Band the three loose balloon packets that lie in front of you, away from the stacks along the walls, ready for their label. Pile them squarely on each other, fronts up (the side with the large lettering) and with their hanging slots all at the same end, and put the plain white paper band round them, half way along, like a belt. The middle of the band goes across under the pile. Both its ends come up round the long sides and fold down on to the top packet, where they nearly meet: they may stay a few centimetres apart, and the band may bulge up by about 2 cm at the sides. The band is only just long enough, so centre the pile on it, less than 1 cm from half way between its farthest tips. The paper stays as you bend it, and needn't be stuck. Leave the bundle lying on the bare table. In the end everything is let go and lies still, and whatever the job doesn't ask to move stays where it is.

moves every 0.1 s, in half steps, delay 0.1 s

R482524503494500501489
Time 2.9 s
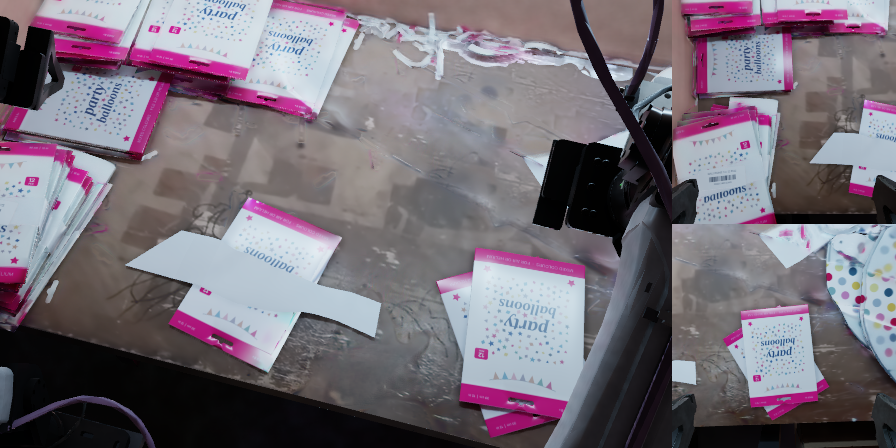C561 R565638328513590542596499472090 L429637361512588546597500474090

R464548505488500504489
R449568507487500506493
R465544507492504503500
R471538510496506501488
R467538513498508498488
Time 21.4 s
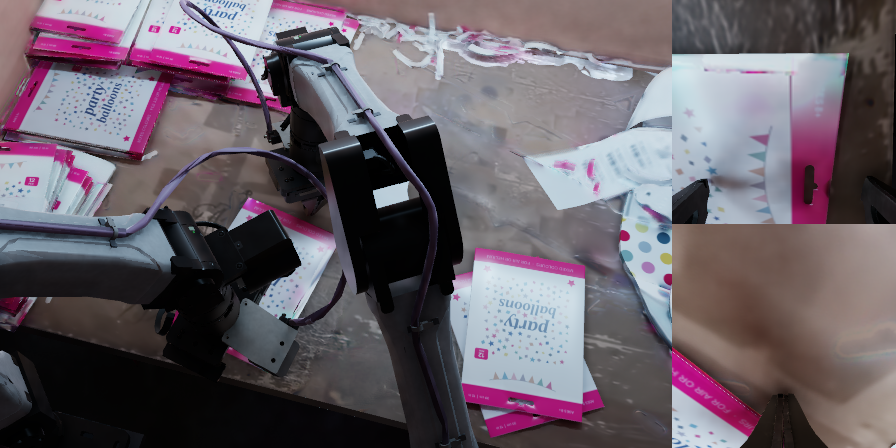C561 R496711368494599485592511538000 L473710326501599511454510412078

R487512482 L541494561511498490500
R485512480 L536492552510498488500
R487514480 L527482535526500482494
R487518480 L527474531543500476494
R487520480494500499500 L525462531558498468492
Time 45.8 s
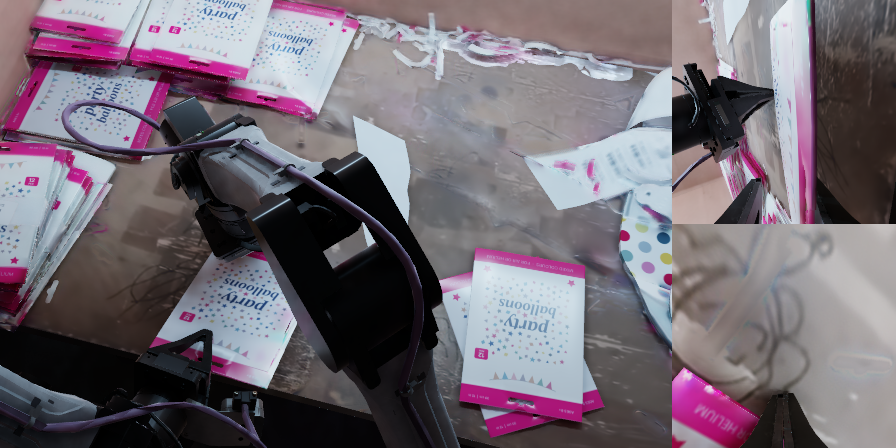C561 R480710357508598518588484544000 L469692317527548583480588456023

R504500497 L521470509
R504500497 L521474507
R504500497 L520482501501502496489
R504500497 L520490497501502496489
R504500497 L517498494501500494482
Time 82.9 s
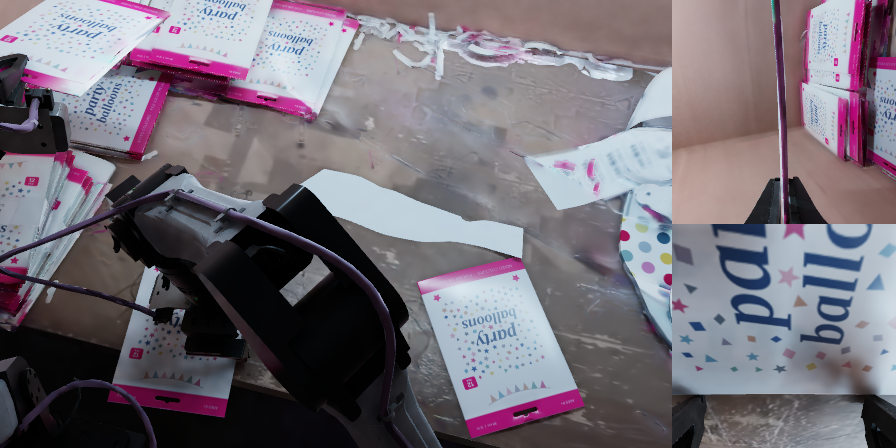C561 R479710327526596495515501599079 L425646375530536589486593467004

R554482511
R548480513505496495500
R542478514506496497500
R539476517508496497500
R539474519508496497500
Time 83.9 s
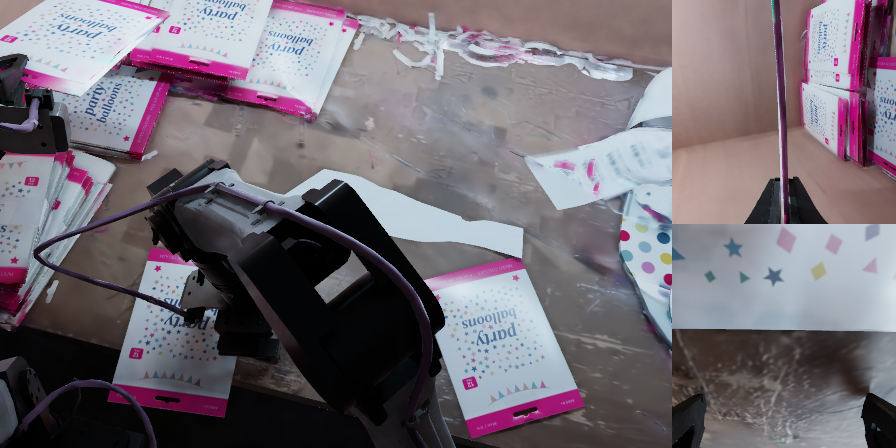C561 R487709327526596491515505599079 L425646375530536589486593467004

R521476519512498496500
R521476519512498496500
R519478518510498497500
R514486514508498497500
R511496507
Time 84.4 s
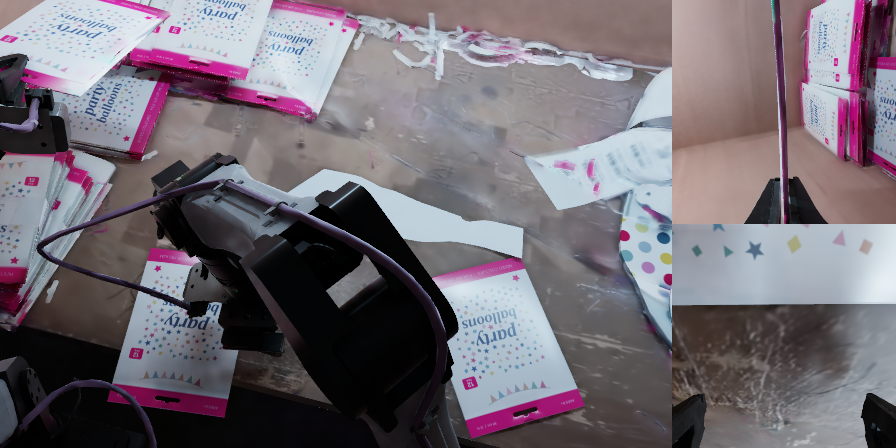C561 R489706329526596495515501599079 L425646375530536589486593467004

R506500501
hold
hold
hold
hold
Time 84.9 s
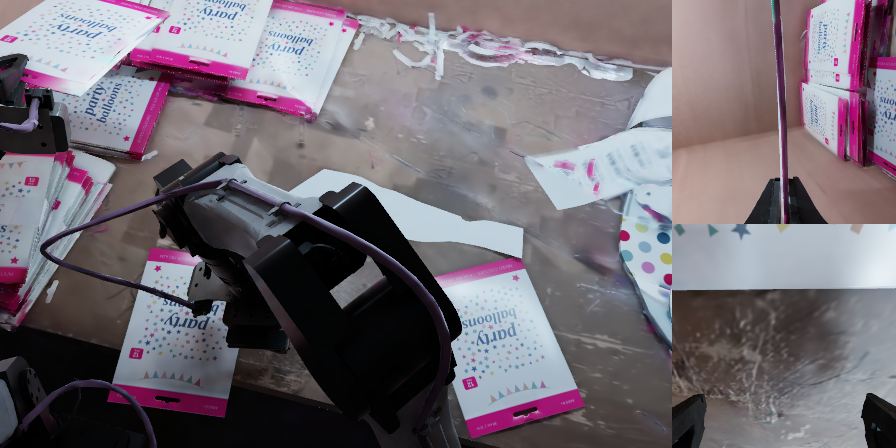C561 R490706329527596496514500599079 L425646375530536589486593467004

R529494502
R557488504
R580482507
R585480512502496500500
R581484513502492500500
R580488511500490500500
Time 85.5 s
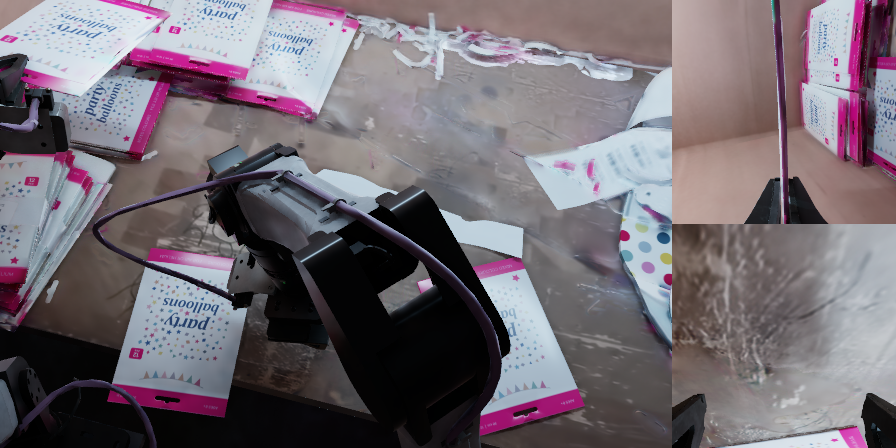C561 R505703330527596495517500599079 L425646375530536589486593467004

R582490511500492500500
R584492508500492500500
R584492508500490500500
R584494506500490500500
R584496506502488500500
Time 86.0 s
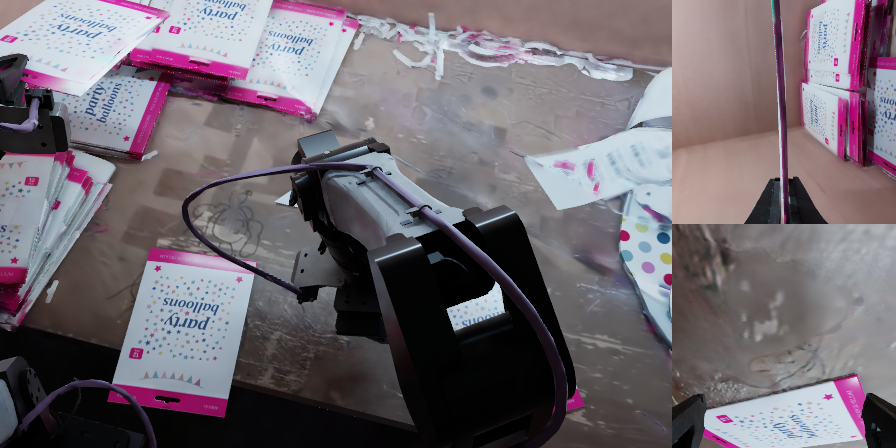C561 R523701330527596495517501599079 L425646375530536589486593467004

R583498504502488500500
R583500504500488500500
R584502506500488500500
R583504504500488500500
R583506500500488500500
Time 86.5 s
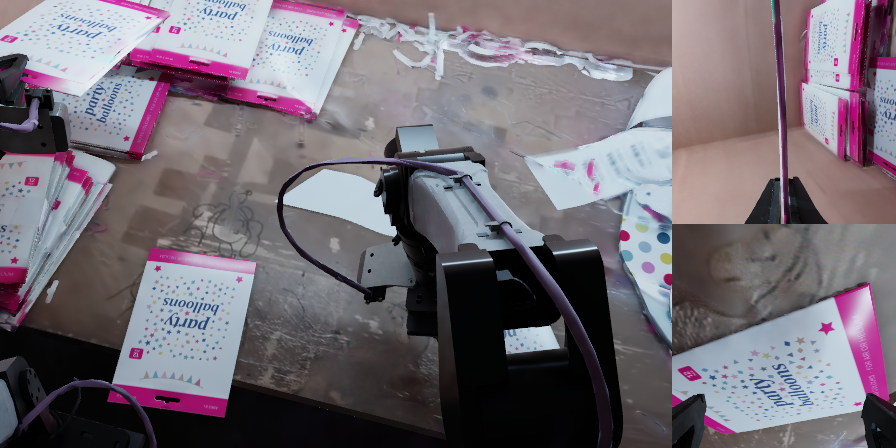C561 R542700330527596495516501599079 L425646375530536589486593467004

R583508500502488500500
R585508502502488500500
R585512502502488500500
R583512502502488500500
R577514501502488500500
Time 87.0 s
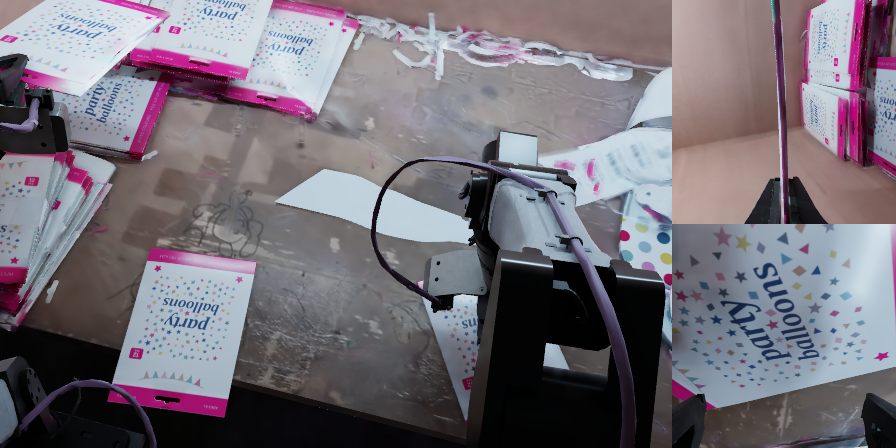C561 R560702328526596495515501599079 L425646375530536589486593467004

R553512505500488500500
R543516504500488500500
R537520505498490500500
R535524503498492500500
R532528500496494503500
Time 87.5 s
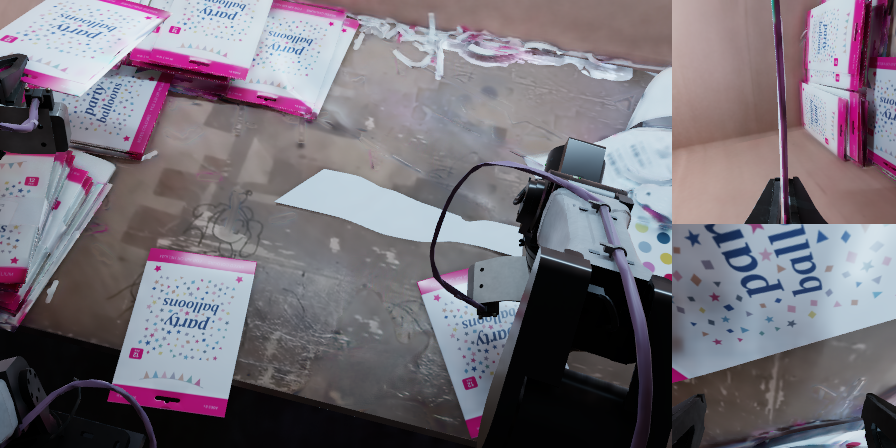C561 R571702327527596498512499599079 L425646375530536589486593467004

R524526501498494502500
R518524499
R514524500
R512524500
R512526500
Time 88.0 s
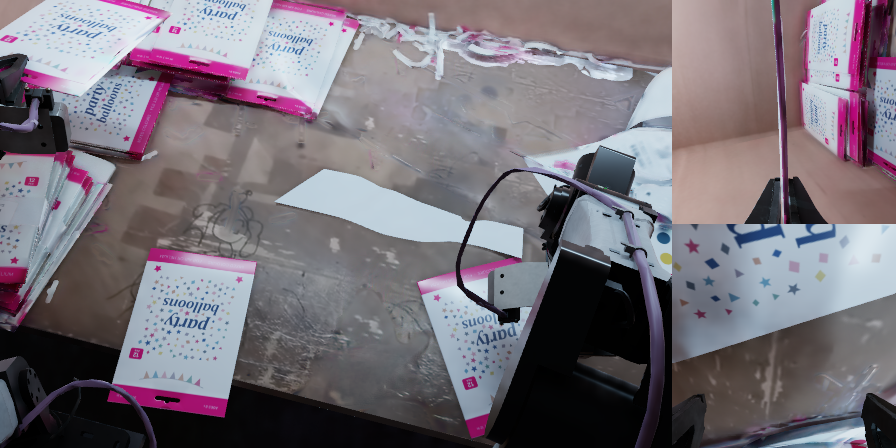C561 R576704327528596499511498599079 L425646375530536589486593467004

R510524501497498505500
R504522501497498505500
R498520502
R497518505
R497516505
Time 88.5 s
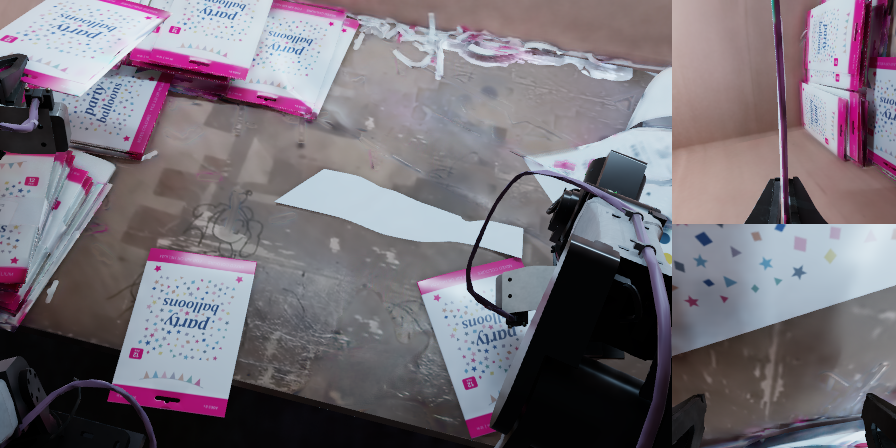C561 R577705327528596498510499599079 L425646375530536589486593467004

R496516503
R496516503
R496514503
R499508504
R499502504
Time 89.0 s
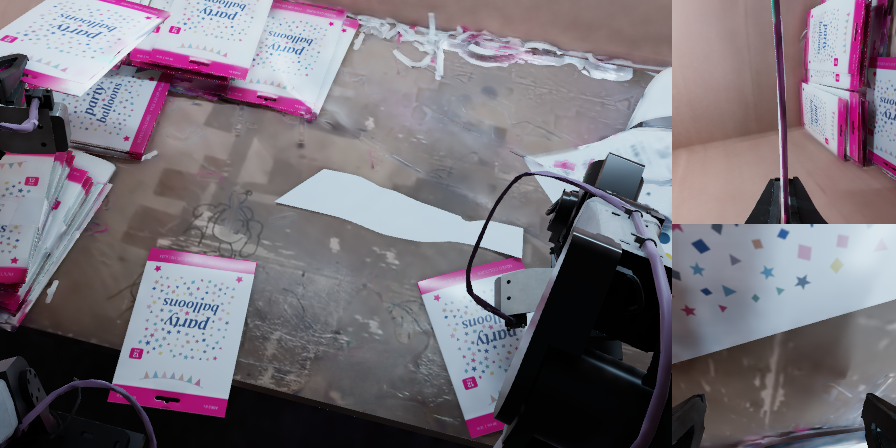C561 R577707327527596497510501600079 L425646375530536589486593467004

hold
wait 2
R500508502
R500518502
R500522500
R500522498
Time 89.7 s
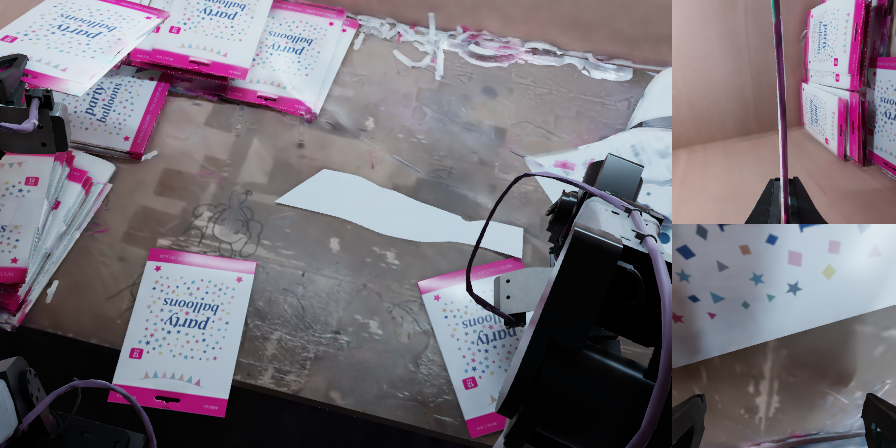C561 R577708328527596497510500600079 L425646375530536589486593467004

R497520494
R497518494
R493514493
R489512491498498500500
R479508491498494500500
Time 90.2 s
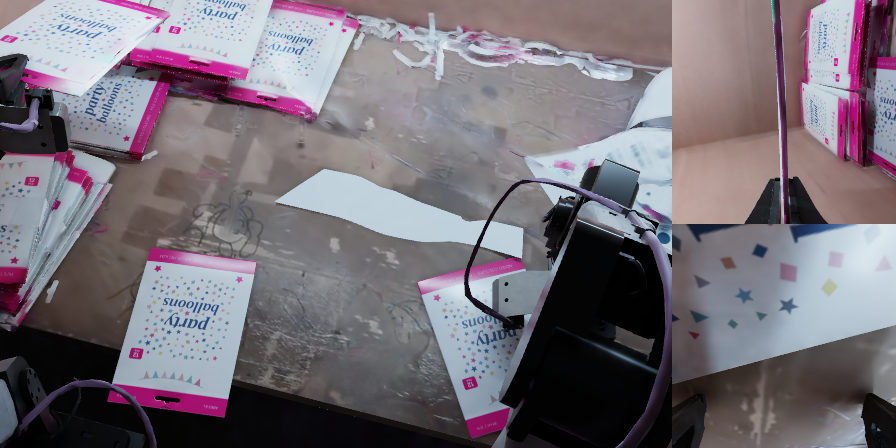C561 R577711328527596498510499600079 L425646375530536589486593467004

R468508488498492500500
R453508484496490501500
R439506484496488503500
R433506481497488505500
R434506479497492506500
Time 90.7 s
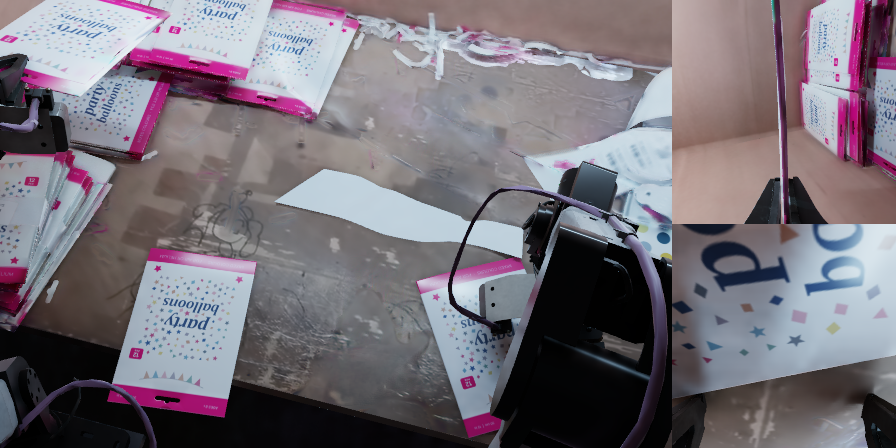C561 R572711328530595500503499600079 L425646375530536589486593467004

R440506478497494506500
R449506479497498506500
R453506480497498506500
R457506480497500506500
R459506480497500506500
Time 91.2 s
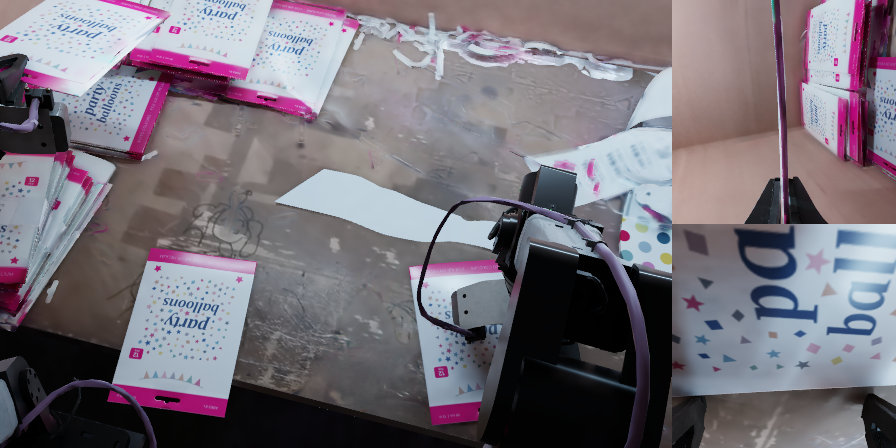C561 R565711327530595502498499600079 L425646375530536589486593467004

R461506479495500507500
R461506479497502506500
R463506479497502506500
R469506478495502507500
R475506479495502507500
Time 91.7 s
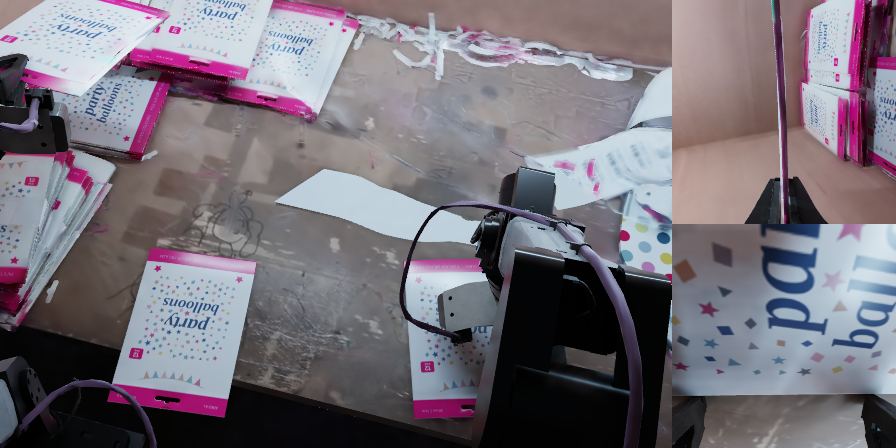C561 R562711327530595502497499600079 L425646375530536589486593467004

R479506481497502506500
R479506481497502506500
R479506481497502506500
R479506481495502507500
R481506482495502507500
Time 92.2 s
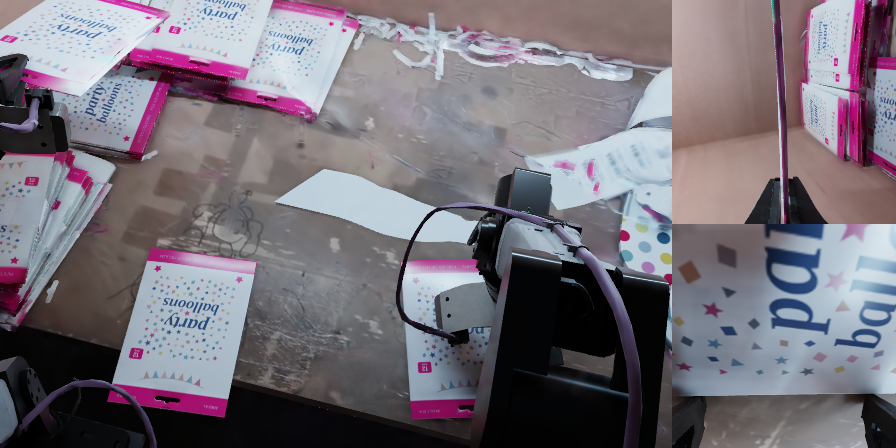C561 R561711326530595502497499600079 L425646375530536589486593467004

R488506486497502505500
R490506489
R492506489
R495506491
R495506491
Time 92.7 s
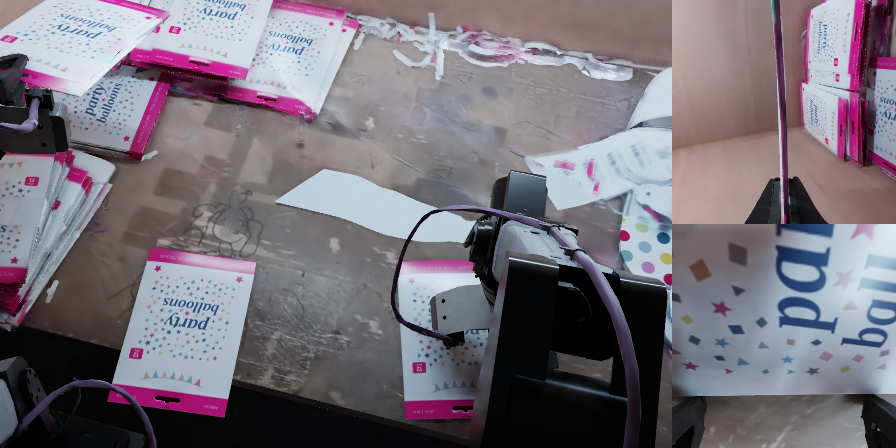C561 R560711326529596502498499600079 L425646375530536589486593467004

R478504489497496505500
R460504487497492505500
R438504487496490503500
R427504486496490503500
R421504483496494503500
R418504479
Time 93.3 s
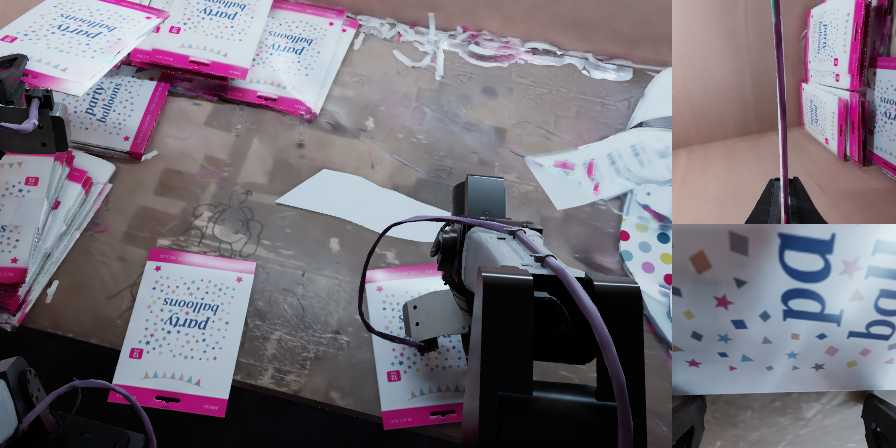C561 R549711325529596504490499600079 L425646375530536589486593467004

R416504477496506503500
R416504477496512503500
R418504479496520503500
R419504483496524503500
R420504489496530503500
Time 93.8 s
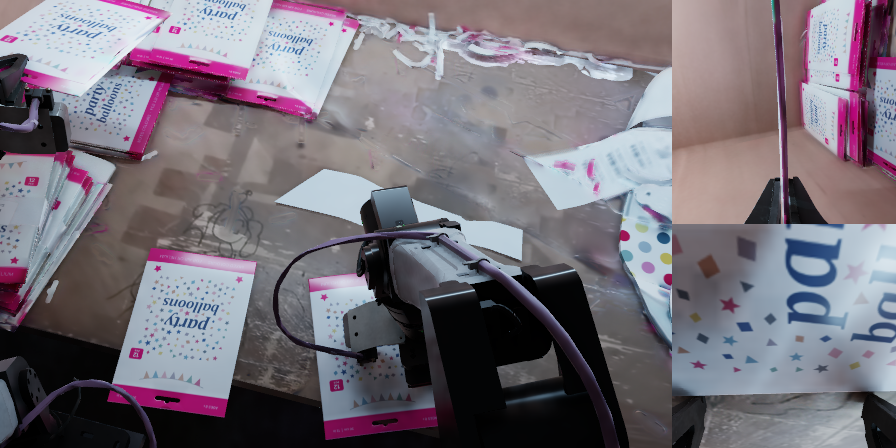C561 R532711322529596503492499600079 L425646375530536589486593467004

R418504493496534503500
R423504497499532504500
R425504500499530504500
R434504501499526504500
R440504504499524504500
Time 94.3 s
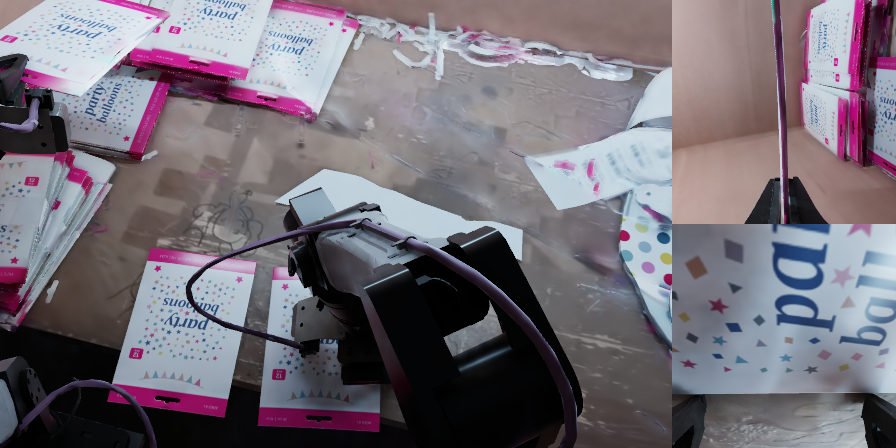C561 R517711321529596498508500600079 L425646375530536589486593467004

R458504506501516504500
R475506506501510504500
R495502505501506504500
R507498505
R522476513
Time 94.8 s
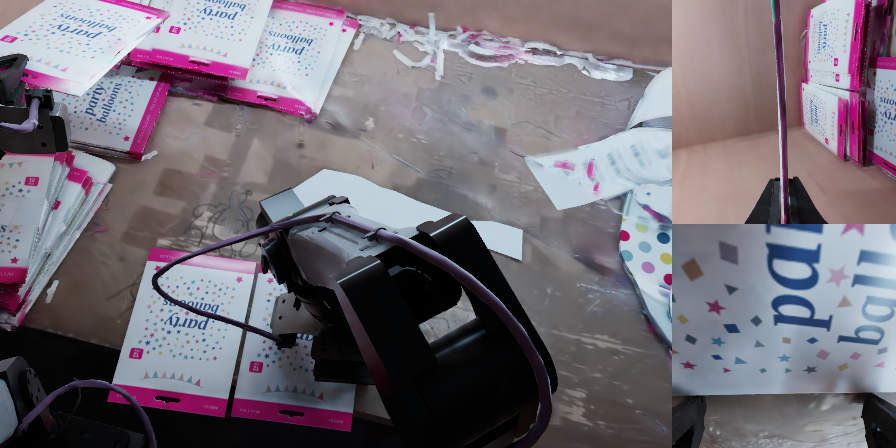C561 R514711321529596496515499599079 L425646375530536589486593467004

R537454521
R535454521
R521462523504494499500
R505476522506492499500
R503482520506492499500
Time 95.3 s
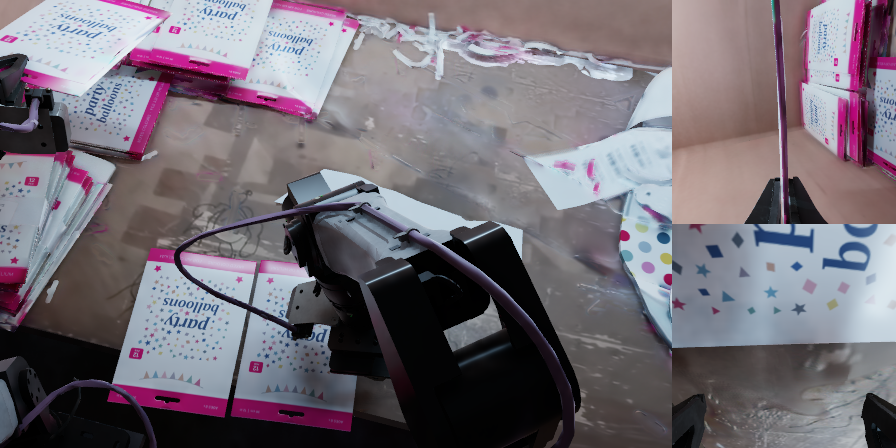C561 R518707321527596492518503598079 L425646375530536589486593467004

R503484522506494499500
R501484522506494499500
R501484522508496499500
R502488516506496499500
R503494510
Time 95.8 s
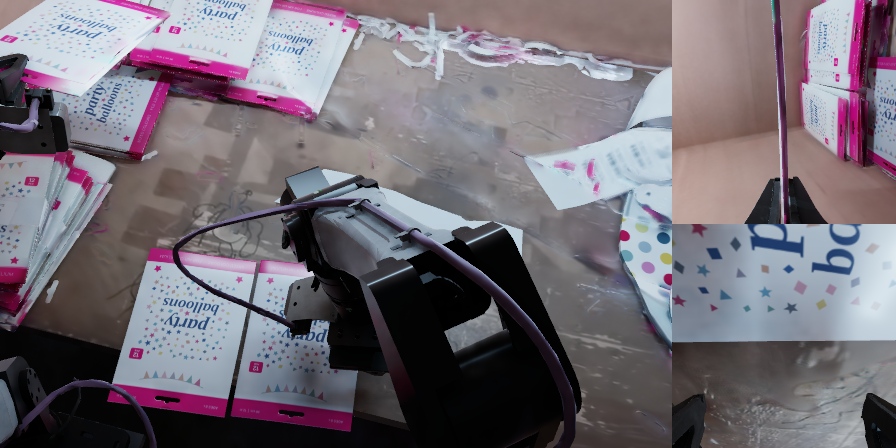C561 R517705323526596495515501599079 L425646375530536589486593467004

R505498505
R505500503
R504500501
hold
hold
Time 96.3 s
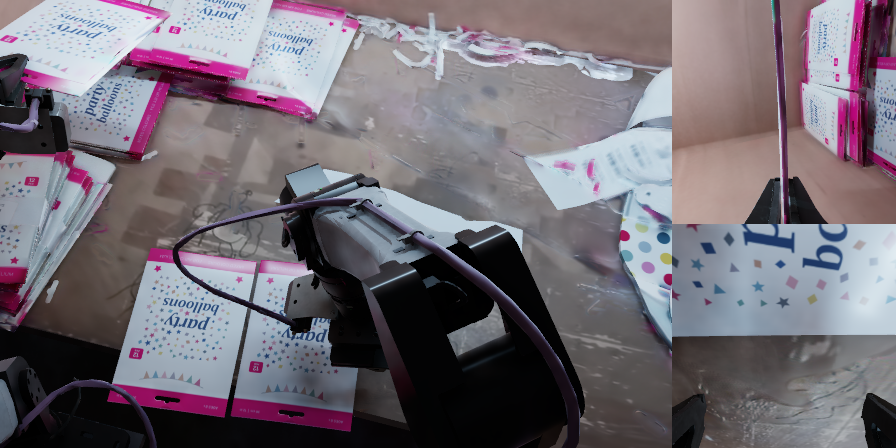C561 R518705323527596496514501599079 L425646375530536589486593467004

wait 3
R514492510502516502496
R525482523505532503500
R537476531507546505491
R537476531507552505493
R536482523505552507491
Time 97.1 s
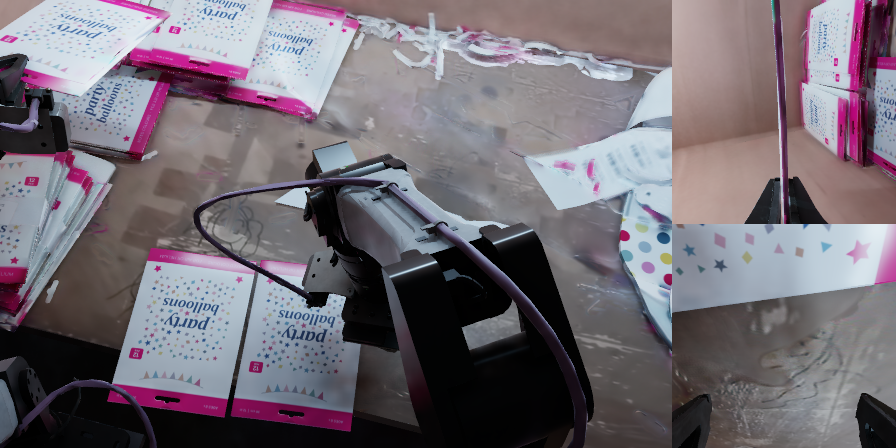C561 R524701329525597496532496595070 L425646375530536589486593467004

R533486522503554508494
R533494520503554508491
R529500522503554508494
R529508522501554510491
R530510524501556510493
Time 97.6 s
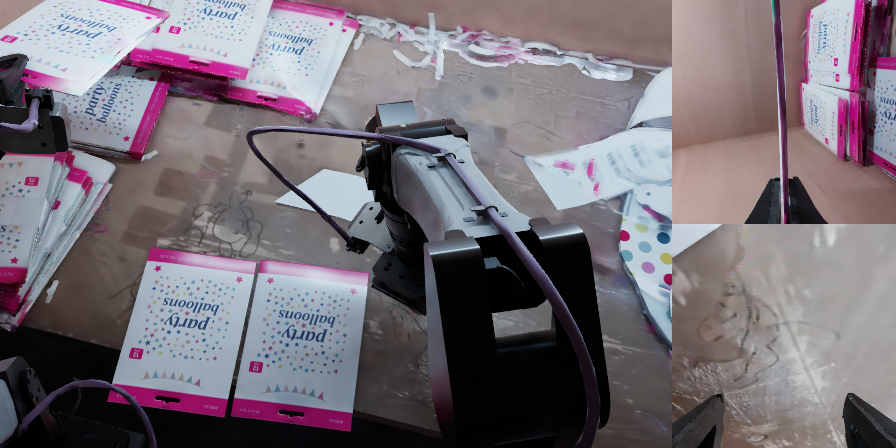C561 R534697336521598494561491579057 L425646375530536589486593467004

R530510528503556510491
R528512528503556510494
R528512528506556511491
R528514528506556511493
R528514530506556511491
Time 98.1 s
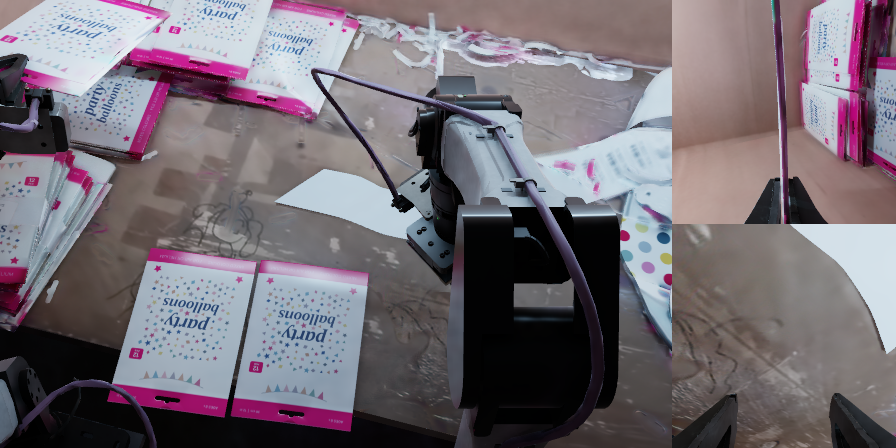C561 R544696342515599493585491553043 L425646375530536589486593467004

R529516532506556511494
R529518534506556511491
R529518534506556511493
R529518534508556511495
R529520534508556511500
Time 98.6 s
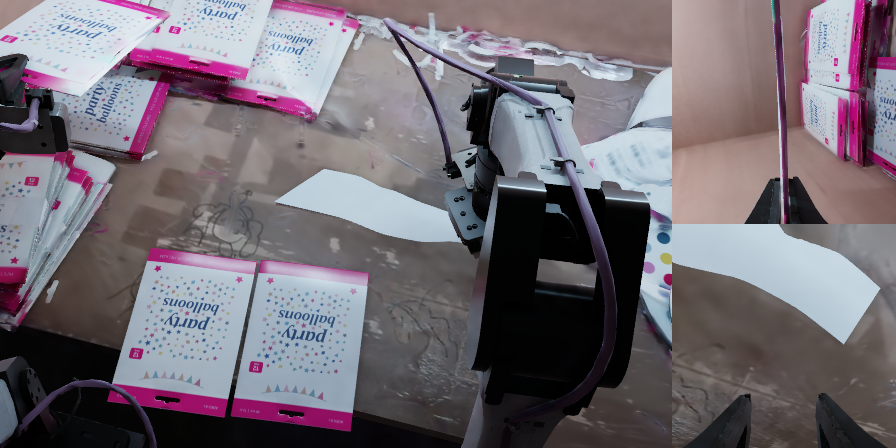C561 R553697349510599494597492521032 L425646375530536589486593467004

R527522533508554511500
R523524533508550511500
R517524532507542509500
R512524531505534509500
R508524527505528507500
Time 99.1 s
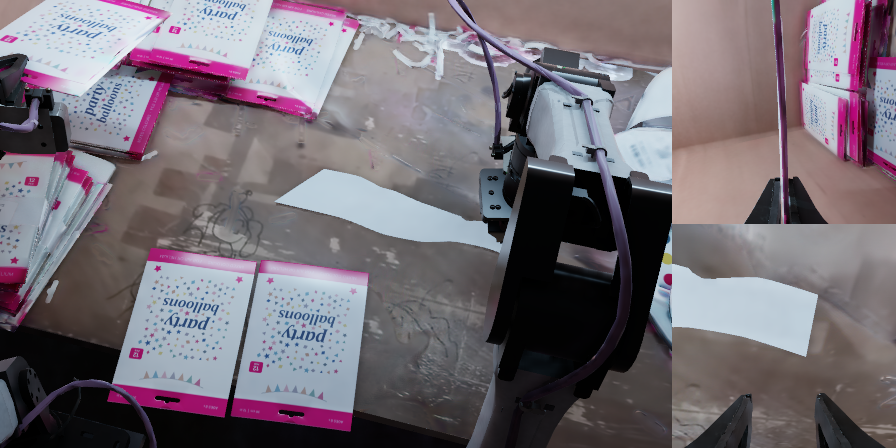C561 R560698353506600496600494493031 L425646375530536589486593467004

R506524525505524507500
R505524522505522507500
R505524523505522507500
R507524523505522507500
R505522522505518505500
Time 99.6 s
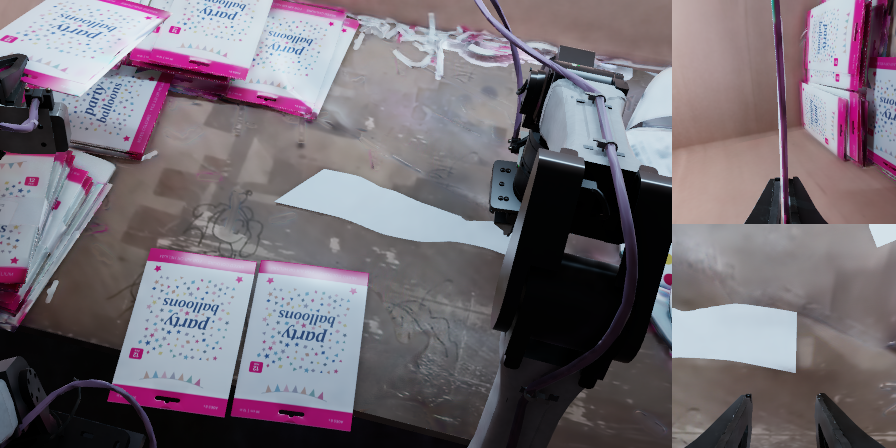C561 R563700355504600497598496481031 L425646375530536589486593467004

R501520518505512505500
R496518517505508505500
R494516515503506506500
R494516513503506504500
R494516513503504504500
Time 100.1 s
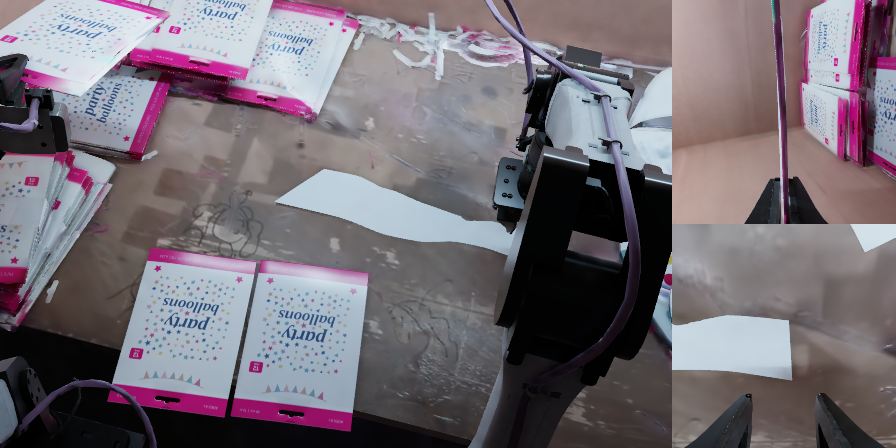C561 R564700355503600498597496477031 L425646375530536589486593467004

R496518513503504504500
R495516511
R495510507
R497502505
R498498502
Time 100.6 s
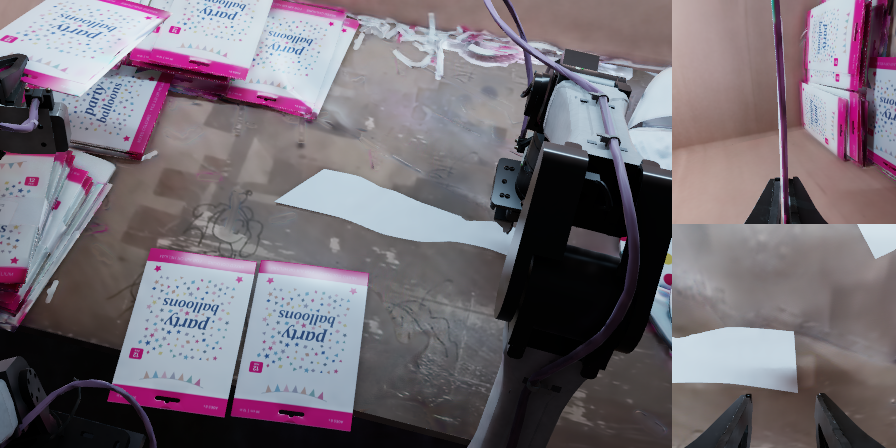C561 R563702356501600498597498475031 L425646375530536589486593467004

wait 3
R500514502
R501526506
R501536508498502500500
R501536504
R500532500
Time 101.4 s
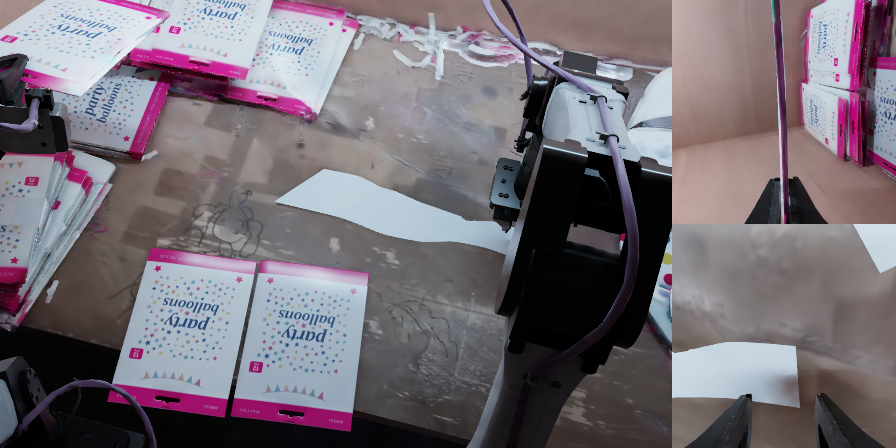C561 R563706358501600498597498475031 L425646375530536589486593467004

R500526500
R500522498
R497526492
R496530488
R496528486
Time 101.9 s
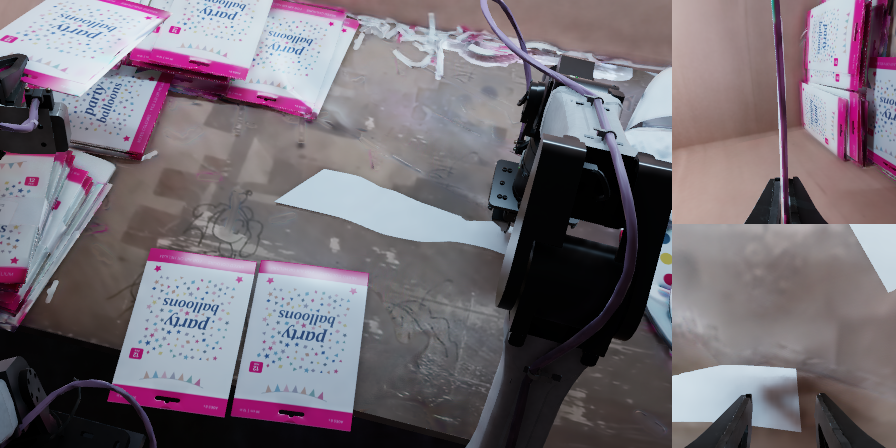C561 R564708359502600500597498474031 L425646375530536589486593467004

R498526488
R498522488
R496520488496500501484
R496520486496500501484
R496518486496500501476
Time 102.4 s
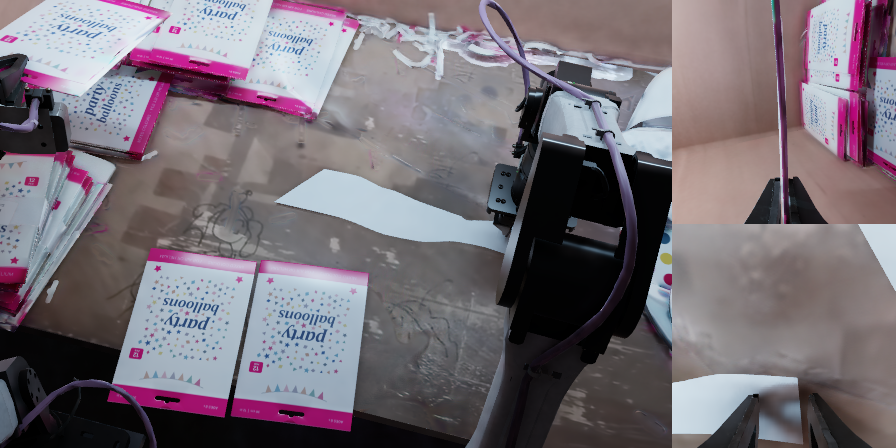C561 R564710359502600500597498474016 L425646375530536589486593467004

R498516488496500501484
R498514488496500501493
R496514488494500501493
R496512488494500501493
R496512488
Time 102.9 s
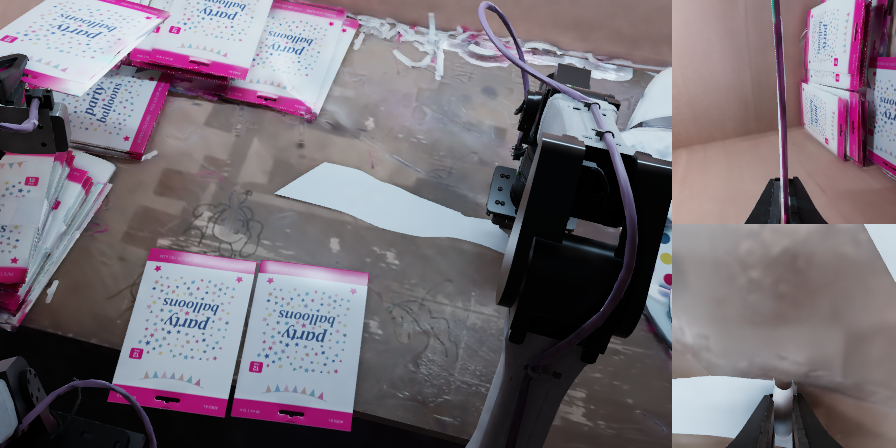C561 R564710359502600500597498474008 L425646375530536589486593467004

R498510488
R499510490
R499510490
R499510492
R499510492
R499510492
R499510492
R499508492
R499508492
R499498492
R499486492
R512484482
R524482470
R541484458
R557484444
R569484434
R574484435497496496493
R567484444497494494493
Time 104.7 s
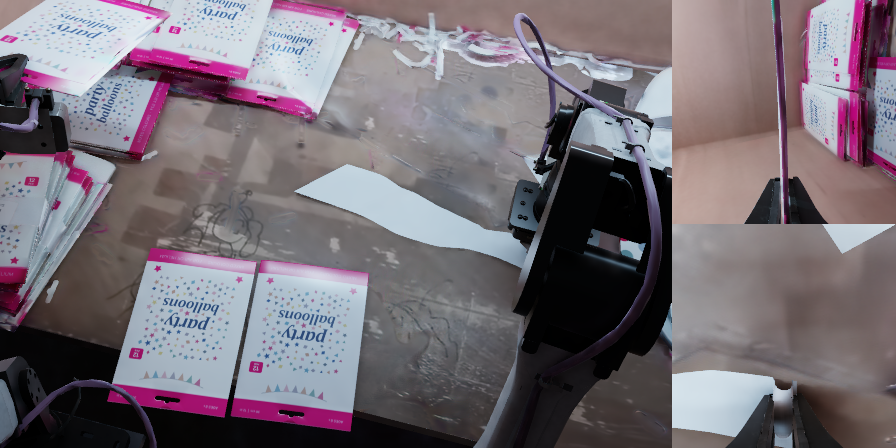C561 R571710351498600500596502472008 L425646375530536589486593467004

R560482451499492494493
R542488468499492492493
R529494480499492492493
R520494487499494492514
R519494489499496492508
